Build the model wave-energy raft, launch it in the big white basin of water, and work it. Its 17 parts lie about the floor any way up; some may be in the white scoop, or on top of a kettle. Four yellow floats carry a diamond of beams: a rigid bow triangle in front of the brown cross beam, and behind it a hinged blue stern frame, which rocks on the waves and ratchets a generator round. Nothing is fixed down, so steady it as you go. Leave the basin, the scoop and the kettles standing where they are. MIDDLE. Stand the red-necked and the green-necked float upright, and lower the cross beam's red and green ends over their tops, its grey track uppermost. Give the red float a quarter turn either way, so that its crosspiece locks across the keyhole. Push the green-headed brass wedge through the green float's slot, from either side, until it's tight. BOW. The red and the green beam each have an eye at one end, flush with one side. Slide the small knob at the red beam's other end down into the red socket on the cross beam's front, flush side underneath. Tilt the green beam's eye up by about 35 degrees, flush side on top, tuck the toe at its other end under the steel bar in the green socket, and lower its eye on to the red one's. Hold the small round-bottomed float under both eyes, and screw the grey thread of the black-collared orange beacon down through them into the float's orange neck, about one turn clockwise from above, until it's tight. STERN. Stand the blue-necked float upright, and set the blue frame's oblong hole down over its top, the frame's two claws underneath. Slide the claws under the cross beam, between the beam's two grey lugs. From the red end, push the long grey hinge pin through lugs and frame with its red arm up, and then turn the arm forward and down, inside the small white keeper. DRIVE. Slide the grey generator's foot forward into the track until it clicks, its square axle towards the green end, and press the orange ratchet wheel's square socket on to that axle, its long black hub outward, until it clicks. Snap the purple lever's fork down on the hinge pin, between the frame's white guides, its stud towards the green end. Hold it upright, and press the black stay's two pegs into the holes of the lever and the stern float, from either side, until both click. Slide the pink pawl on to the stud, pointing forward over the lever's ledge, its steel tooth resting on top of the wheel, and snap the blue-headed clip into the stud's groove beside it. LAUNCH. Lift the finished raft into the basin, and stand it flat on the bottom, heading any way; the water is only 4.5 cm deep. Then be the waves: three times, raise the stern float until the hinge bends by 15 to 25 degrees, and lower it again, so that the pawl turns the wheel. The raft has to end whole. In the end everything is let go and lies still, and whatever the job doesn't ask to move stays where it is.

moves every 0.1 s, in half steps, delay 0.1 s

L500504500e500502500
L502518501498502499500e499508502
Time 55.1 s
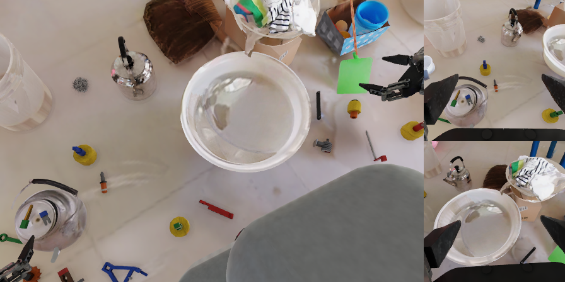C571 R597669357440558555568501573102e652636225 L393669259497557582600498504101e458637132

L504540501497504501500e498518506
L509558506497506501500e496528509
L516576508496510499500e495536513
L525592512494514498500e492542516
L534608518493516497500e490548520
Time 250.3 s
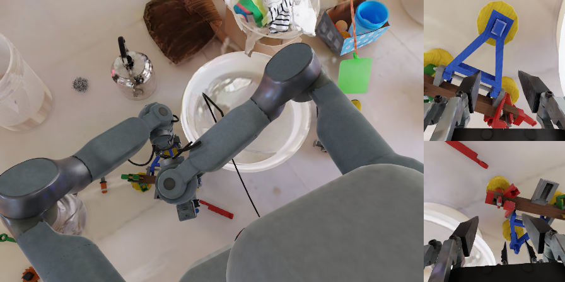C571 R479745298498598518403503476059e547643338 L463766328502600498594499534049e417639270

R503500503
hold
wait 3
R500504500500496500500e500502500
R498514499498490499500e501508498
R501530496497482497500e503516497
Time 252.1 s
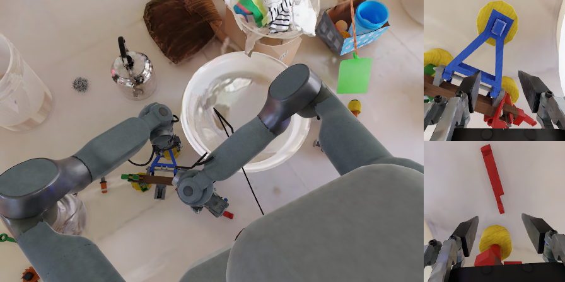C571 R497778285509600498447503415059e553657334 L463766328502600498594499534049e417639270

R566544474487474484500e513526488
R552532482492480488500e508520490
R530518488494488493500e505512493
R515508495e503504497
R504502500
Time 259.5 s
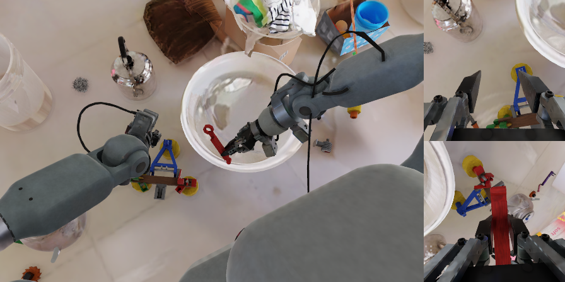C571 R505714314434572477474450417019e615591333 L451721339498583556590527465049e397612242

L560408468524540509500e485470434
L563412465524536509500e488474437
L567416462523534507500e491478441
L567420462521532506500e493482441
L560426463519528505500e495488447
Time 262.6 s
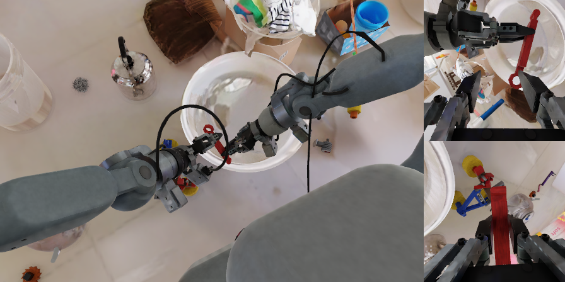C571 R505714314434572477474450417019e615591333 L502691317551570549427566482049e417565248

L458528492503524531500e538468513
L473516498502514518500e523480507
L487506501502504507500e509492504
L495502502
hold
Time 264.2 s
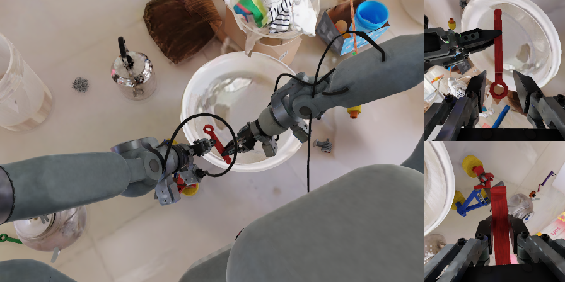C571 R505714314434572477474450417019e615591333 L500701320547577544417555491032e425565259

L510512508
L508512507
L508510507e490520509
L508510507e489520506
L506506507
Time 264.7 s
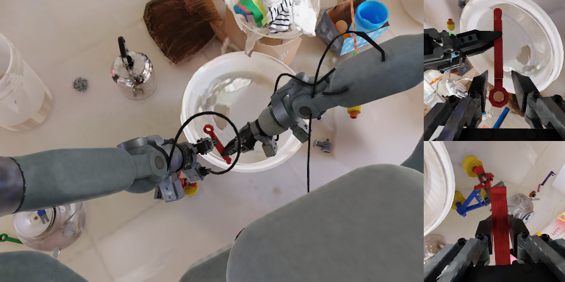C571 R505714314434572477474450417019e615591333 L502704321547577544417555492030e425568262

L504506506
L504506506
L504508506
L504508506
L506508507e491516505
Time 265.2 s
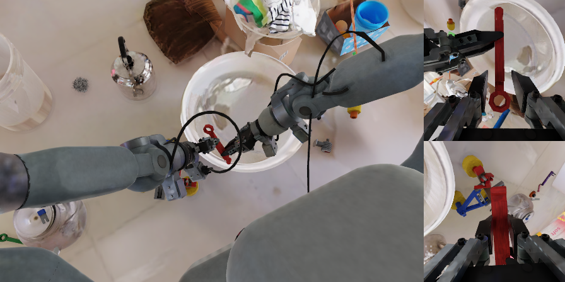C571 R505714314434572477474450417019e615591333 L503705322547577544417555492030e424570264

L506508507e490518505
L506506507
L503506508
L504508506
L504508506
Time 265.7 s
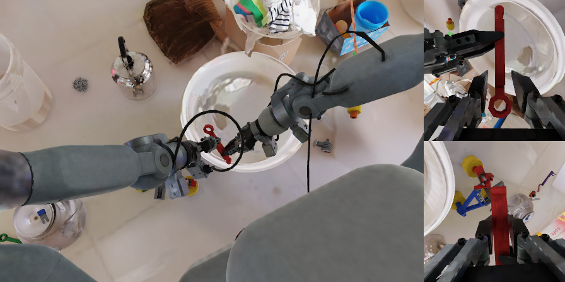C571 R505714314434572477474450417019e615591333 L504707323547577544417555492030e424573265

L503504503500500500469
L501500503500500500469e493508497
L501500503500500500480e493508497
L499500502500500500489
L500500500500500500489
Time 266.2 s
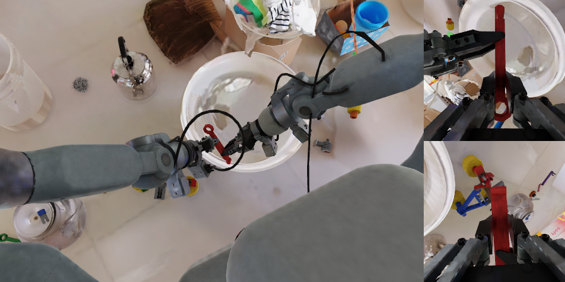C571 R505714314434572477474450417019e615591333 L505707324547577544417555492012e423574266

L500500500500500500489
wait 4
R500500500500500500514
R500500500500500500511
R500500500500500500509
hold
hold
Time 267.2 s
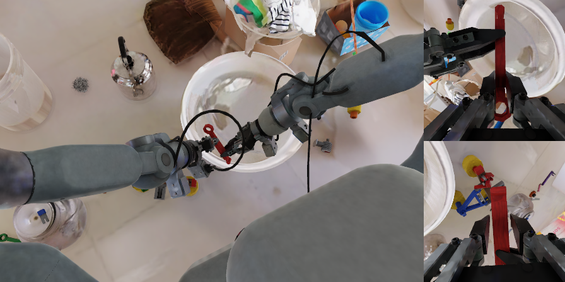C571 R505714314434572477474450417028e618590331 L505707324547577544417555492012e423574266

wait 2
R526472510500500500507
R553444519500500500507
R545446522502502501529
R528462515502502501526
R513482505500500500518
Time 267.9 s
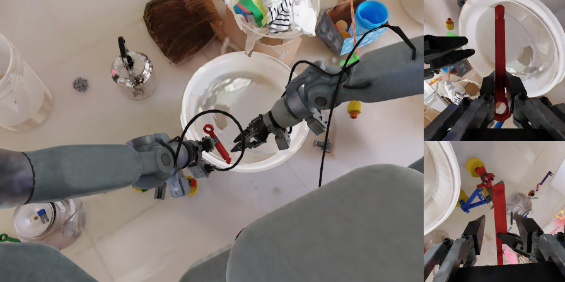C571 R514705317435572477474450417054e626587324 L505707324547577544417555492012e423574266

R504494501499500502505
hold
hold
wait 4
L497502501499494497490e493506497
L486510503493482491490e476522491
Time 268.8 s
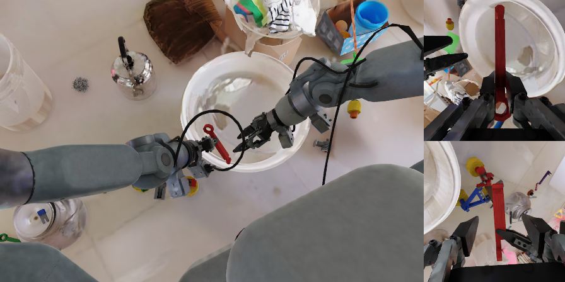C571 R514704317434572477474449418059e629587322 L504707324547577544418556491012e421576264

L469520503486464482490e457540479
L451534500480448475490e440558466
L433550491473436470490e428574453
L418568474466426467490e423586438
L405584457460420465490e427592424
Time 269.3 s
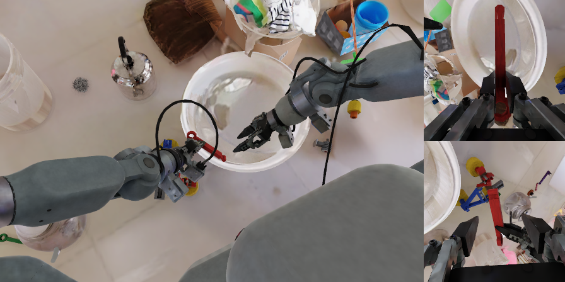C571 R514704317434572477474449418059e629587322 L490717322541576550448565444012e408590254

L400600433457416466490e434594410
L398608409453414471490e444590401
L406610384451418472490e455580394
L421602372454424475490e468566395
L433592369456432481490e480554404
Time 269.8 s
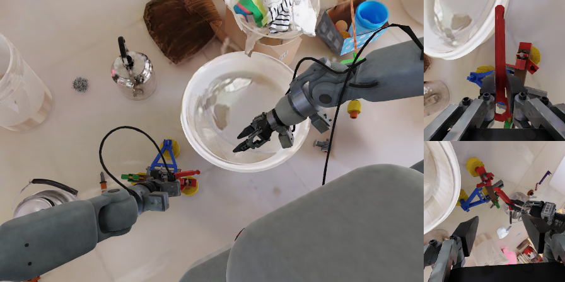C571 R514704317434572477474449418059e629587322 L465743298528586542522537410012e395609232

L451574378463444484490e487540418
L467552403472458489490e495526436
L481532439483474495490e497514463
L492512476493490497490e499506487
L498502495
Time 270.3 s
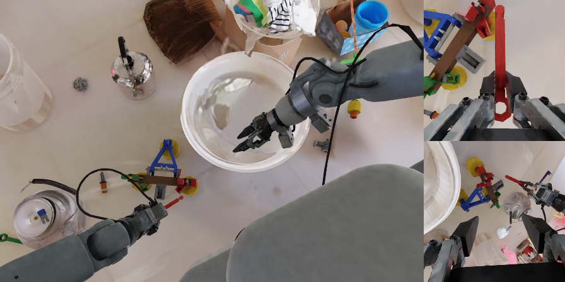C571 R514704317434572477474449418059e629587322 L458755278524592531553514416012e392617217

hold
hold
hold
L500508504499494497490e500508500
L508524514498482489490e501530498
L509542525500468478490e504552491
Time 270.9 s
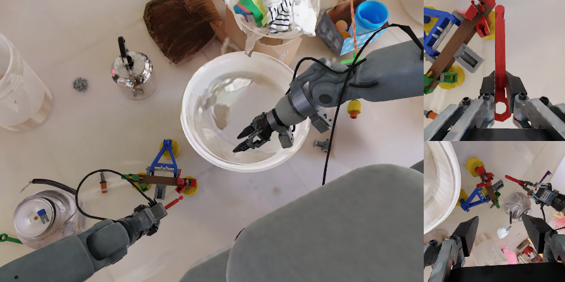C571 R514704317434572477474449418059e629587322 L459757279526591532558512419012e393620216

L502552529499460476490e505564483
L491552524497460480490e505560481
L489536517499472487490e506540485
L491518507500488496490e503518493
L495506502
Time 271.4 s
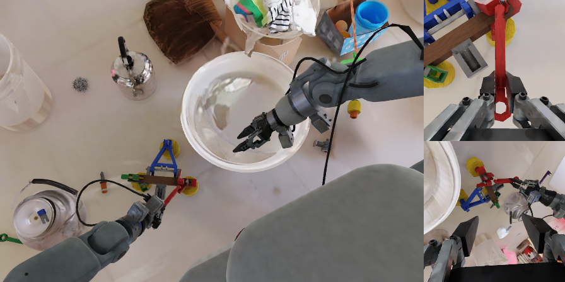C571 R514704317434572477474449418059e629587322 L459766284531587539577501437012e393630213

hold
hold
hold
L502502501488500508490
L504502500476500518490
L513496510484502513490
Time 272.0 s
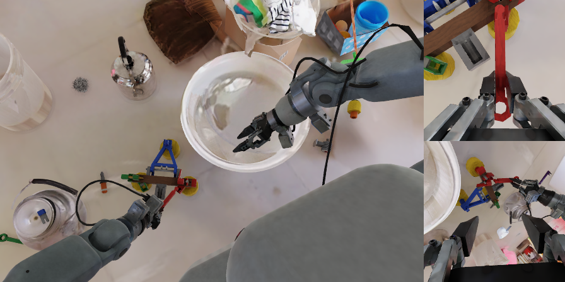C571 R514704317434572477474449418059e629587322 L457768282524592530579500438012e394631215

L512500509497502503490
L501512498497500501490
L501512498
L503510499497502501490
L501510498
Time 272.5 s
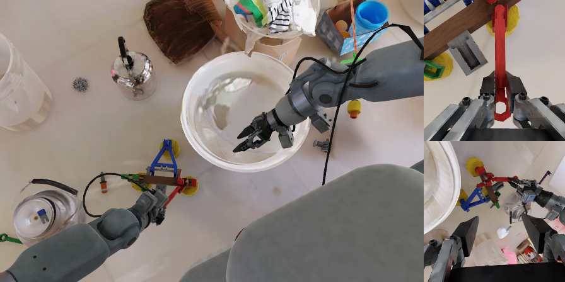C571 R514704317434572477474449418059e629587322 L459769284522593528578500438012e394632220

L501510498503500499490
L501510498506500496490e499500502
L499512497507500494490e501500498
L497512497507502494490
L497512497509500495490
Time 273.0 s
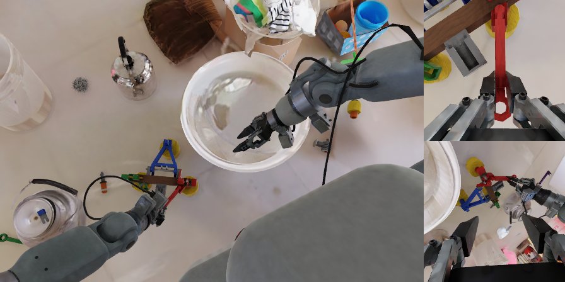C571 R514704317434572477474449418059e629587322 L459771284526591532578500437012e394633220

L497512497509500495490
L497512497507500494490
L497508497506500496490
L497504497
hold
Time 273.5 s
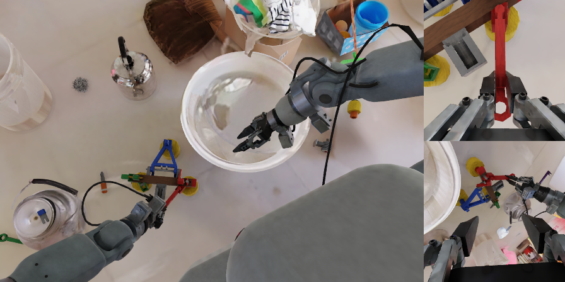C571 R514704317434572477474449418059e629587322 L459773284530588537578500438012e394634219

hold
hold
L498506499
L500510500
L500512500501500498490
L500510500
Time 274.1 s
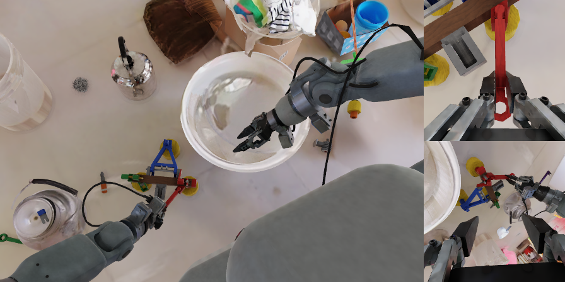C571 R514704317434572477474449418059e629587322 L459774283530588538578500438012e394635219

L500510500503500499490
L500510500
L500512500503500499490
L500510500
L500506500
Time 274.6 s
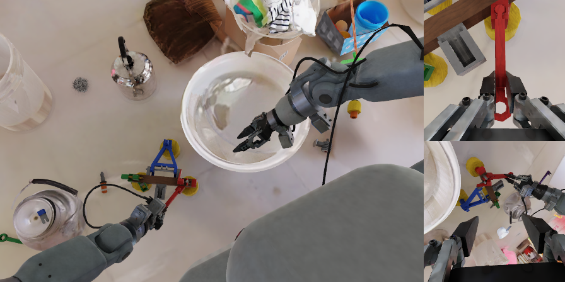C571 R514704317434572477474449418059e629587322 L459776283531587539578500438012e395636219

hold
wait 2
L500502500500500500514
L500502500500500500511
L502500501500500500508
L504498501
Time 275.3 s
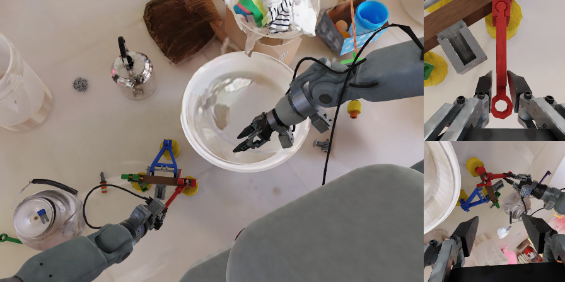C571 R514704317434572477474449418059e629587322 L459777284531587540578501438021e395636219

hold
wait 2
L498488495
L493478491
L490474487
L492474488
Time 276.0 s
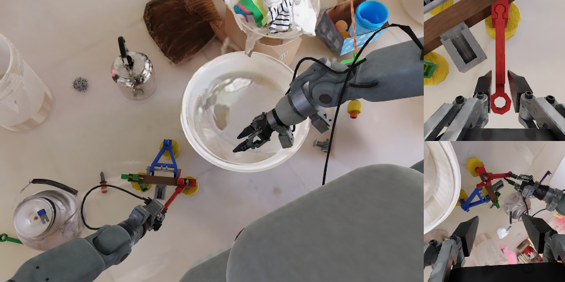C571 R514704317434572477474449418059e629587322 L458774282531586540578501438021e394635217

L492474488
L494484493
L494488493500500500521
L495486491500502500521
L493484491500500500532
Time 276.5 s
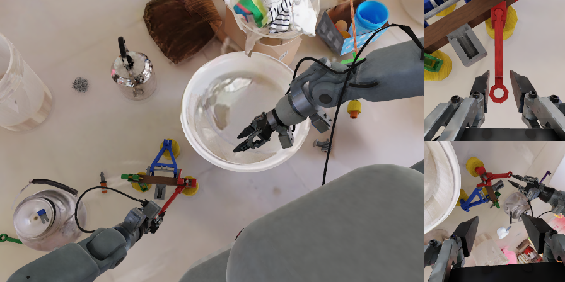C571 R514704317434572477474449418059e629587322 L457769280531586539578500437032e394631212

L494484493500500500522
L495490496500500500514
L496496499
hold
hold
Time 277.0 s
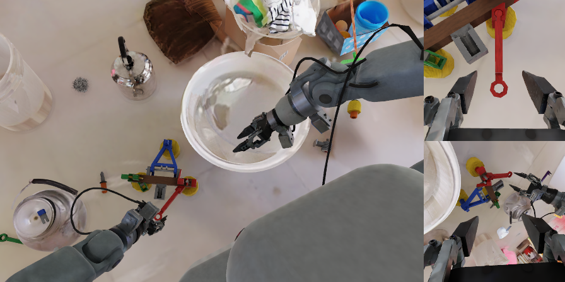C571 R514704317434572477474449418059e628587323 L456767279531586539578500437059e393629209

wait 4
R498490489494488509500
R495482479486478518500
R497482481485476522500
R498484484485476522500
R497484481485476522500
R497484481485476522500
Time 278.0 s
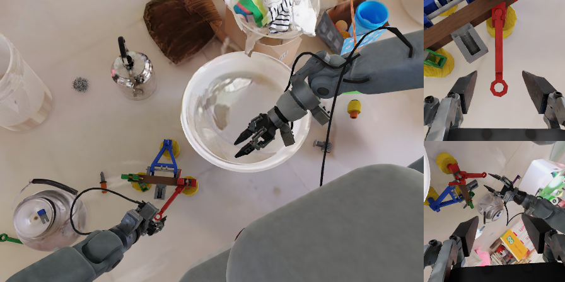C571 R513699311429555455501437422059e626590326 L456767279531586539578500437059e393629209

R500494489491486512500
hold
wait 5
L496500500500498500500e501500498
L481500503498490499500e500500489
L462500509496478499500e502498479
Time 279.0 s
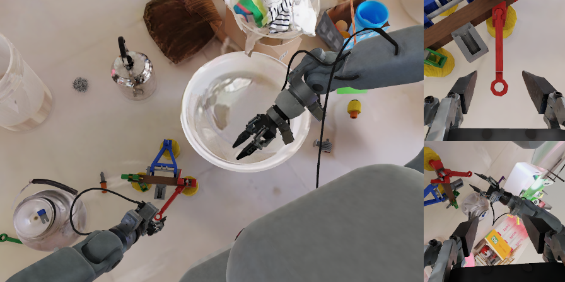C571 R513697309430547447511434426059e623593329 L455767279531586540579500439059e393628208

L441500509494468498500e501498470
L420500507494458498500e503494460
L402500504494450498500e506492453
L387496499493446497500e507490449
L373492491491440496500e509486443
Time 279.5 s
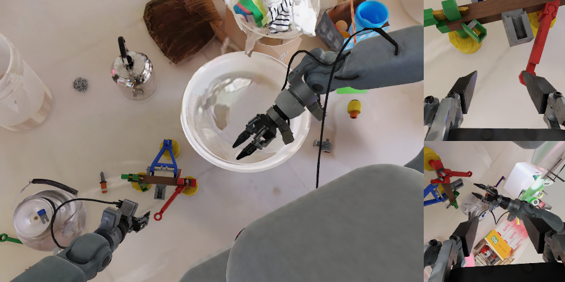C571 R513697309430547447511434426059e623593329 L435766280518588544596494474059e395626198

L363486483493436495500e513482440
L356480472493434495500e513478439
L352476461493432495500e517472440
L352468455496434494500e518470443
L355460448498436495500e519466445
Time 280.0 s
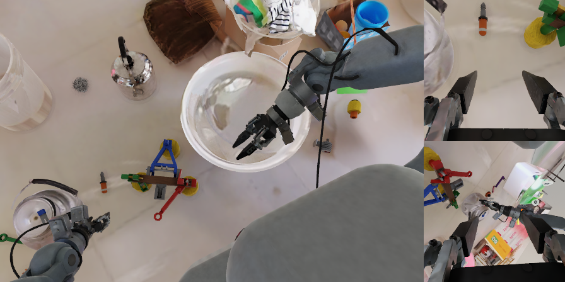C571 R513697309430547447511434426059e623593329 L400760272497590543593487534059e398620183

L359454443500436496500e520462448
L370448443500440494500e523462453
L383444443502446494500e522462459
L391442449503452497500e521462463
L407444453505458498500e521466469
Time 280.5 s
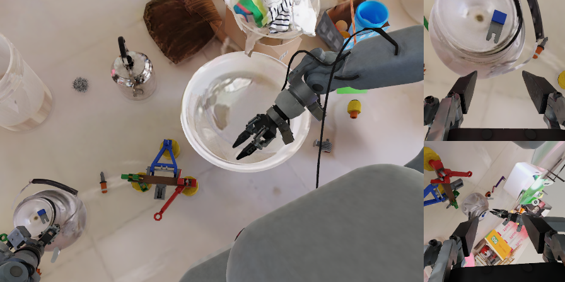C571 R513697309430547447511434426059e623593329 L369747258481590538563481575059e403611172

L422448459505464498500e518470475
L437456464505470498500e514474482
L456468476503480497500e509480488
L474482485501488498500e505490493
L488492493e503496497
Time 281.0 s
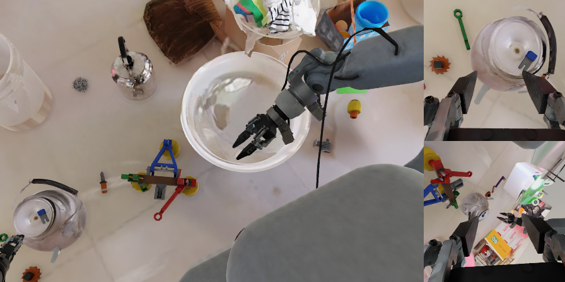C571 R513697309430547447511434426059e623593329 L356738251475589537544477586059e407606167

L497498497
hold
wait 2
L490502505e496504505
L465508518501496503500e486514520
L436520537504492506500e474532539
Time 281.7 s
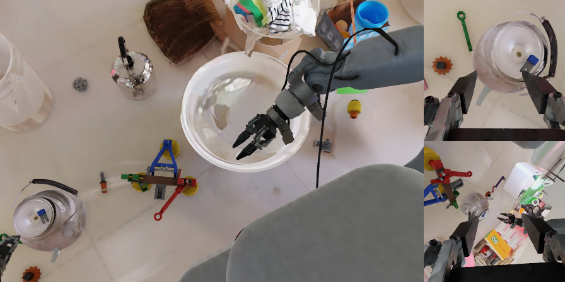C571 R513697309430547447511434426059e623593329 L353737251474589537543477587059e406607168

L413534552506488507500e466554553
L402550554509480506500e467574558
L398566546512472503500e475592559
L406588521511466498500e487608551
L417610482510458495500e503620537
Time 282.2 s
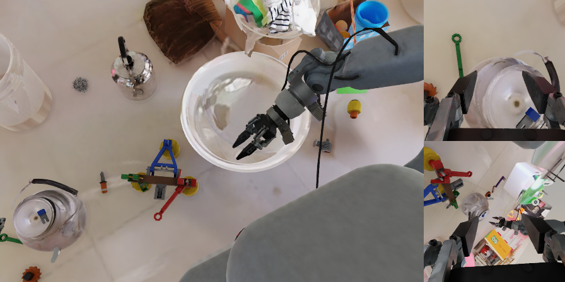C571 R513697309430547447511434426059e623593329 L333749265466586539529470591059e400623180

L433624440509452493500e517620522
L452628402506452491500e529608509
L471618383502454490500e534592500
L485596389500462494500e532570495
L490558421499476497500e522542494
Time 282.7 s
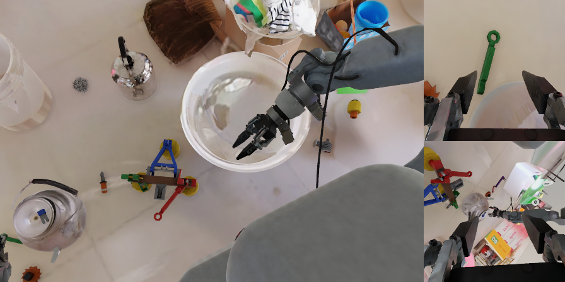C571 R513697309430547447511434426059e623593329 L322781246459587529488464592059e404649185

L496524462498490499500e510518495
L497504490
hold
hold
hold
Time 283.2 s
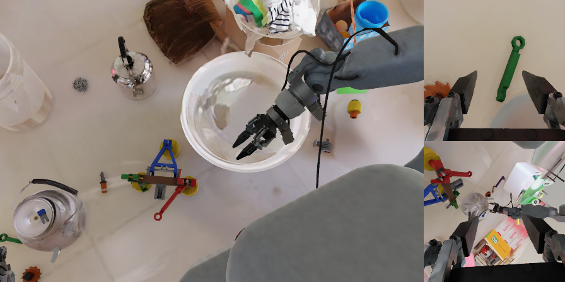C571 R513697309430547447511434426059e623593329 L322784241458587526484464592059e407654185

hold
L499510508500500500493
L494518515498500499493
L492522520496498499495
L488520519
L492514514
L491514512498500499492
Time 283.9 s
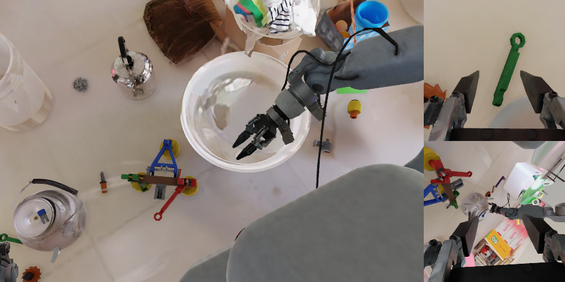C571 R513697309430547447511434426059e623593329 L321788245458588525483466593054e407659190

L490516515496500499492
L490520520498500499494
L488520519498500499500
L489514511
L489514511
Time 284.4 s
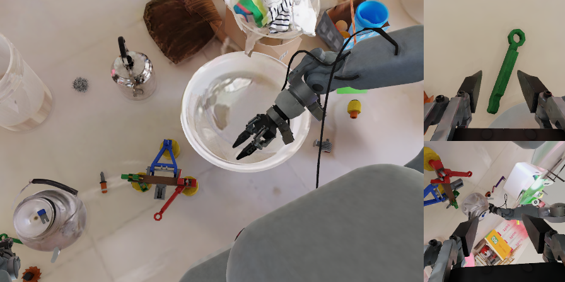C571 R513697309430547447511434426059e623593329 L319793249459589523483468593046e409665199

L489518511497498501500
L490522515
L489520513
L484520502
L485512490496498500489
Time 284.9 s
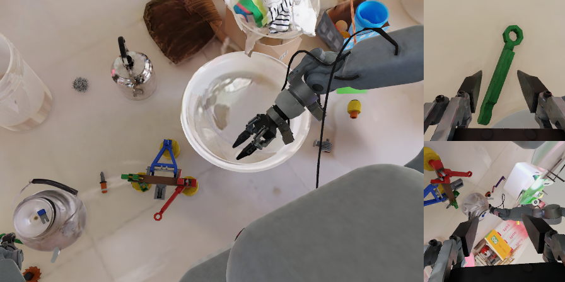C571 R513697309430547447511434426059e623593329 L317799253459589522483469594046e411670209

L489504483495498502489
L490498477494500504484
L494500476493502506490
L495500479493502506489
L497502480494500504494
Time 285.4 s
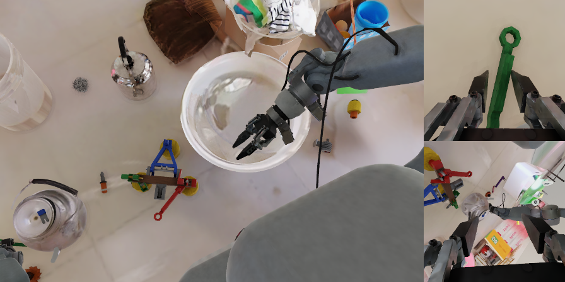C571 R513697309430547447511434426059e623593329 L315799248456588518484473595027e412671212

L495504479494500504494
L494502476491500505500
L495502474491500505495
L495502479494502504500
L497502486497502503479
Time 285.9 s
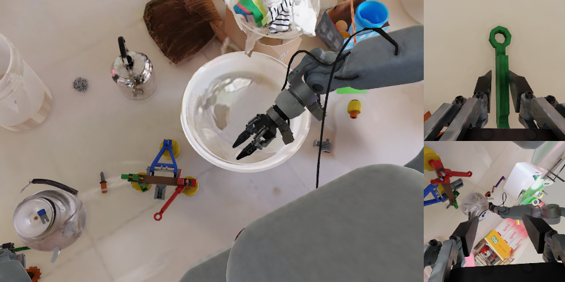C571 R513697309430547447511434426059e623593329 L314800243453587513485478596020e412671210

L497500492497500501480
L498500495500500500489
L499500497500500500489
L501500498500500500489
L504488495
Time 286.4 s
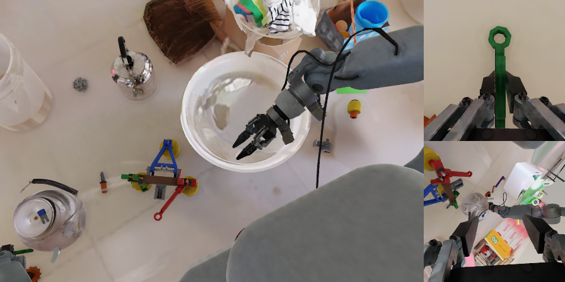C571 R513697309430547447511434426059e623593329 L314800242452587512485478596011e411670208

L508478490
L508472490
L511478498
L513478499
L510476495
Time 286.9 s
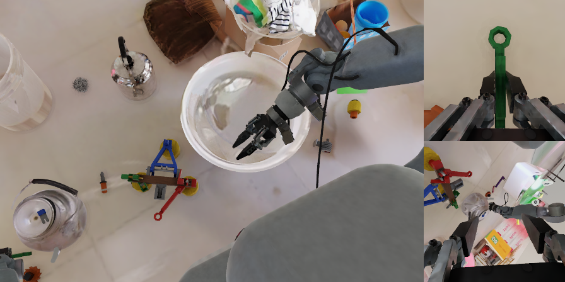C571 R513697309430547447511434426059e623593329 L315795240452587512485479597011e409666199

L509474493
L510476495
L511476494
L509474493
L509474493
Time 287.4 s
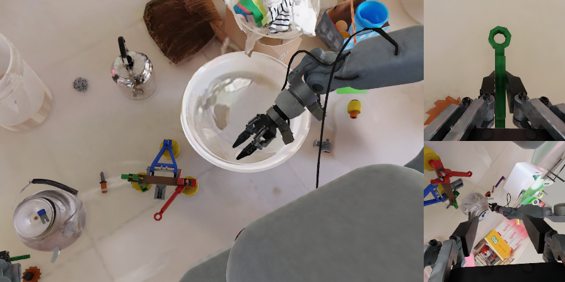C571 R513697309430547447511434426059e623593329 L318788237452587512485479597011e407659191

L509476495
L507488498
L504496501
hold
hold
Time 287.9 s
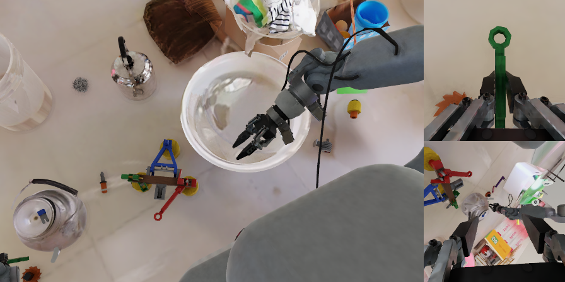C571 R513697309430547447511434426059e623593329 L319786236452587512485479597011e406655187

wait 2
L497492497e500496496
L490474492506494496490e500486485
L482450491514490492490e499474470
L470422495518488492490e498462461
L465398508520490493490e497454458
